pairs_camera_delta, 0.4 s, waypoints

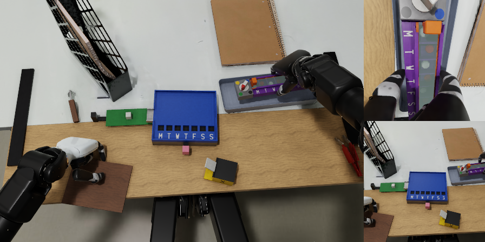R 266 -108 962, -1 28 96, -19 -94 27, 50, tips 10 35 210, 15 98 204, -3 54 137, -25 64 135, -47 75 135. L -213 122 916, 54 51 67, -2 -78 62, 36, tips 7 47 189, 16 135 185, 25 88 133, 47 95 126, 69 106 120. Camera 891, 0 -42 -91

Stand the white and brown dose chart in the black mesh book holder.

R: position x=-6 y=-6 z=+12 rotation rx=+0.2 ry=+0.5 rz=+1.8 grip=-50 thumb thumb_x=+0 thumb_y=+0 thumb_z=+0 index index_x=+0 index_y=+0 index_z=+0 | L: position x=+0 y=+1 z=+0 rotation rx=+0.0 ry=+0.0 rz=+0.0 grip=+6 thumb thumb_x=+0 thumb_y=+0 thumb_z=+0 index index_x=+0 index_y=-1 index_z=+0 ring ring_x=+0 ring_y=+0 ring_z=+0
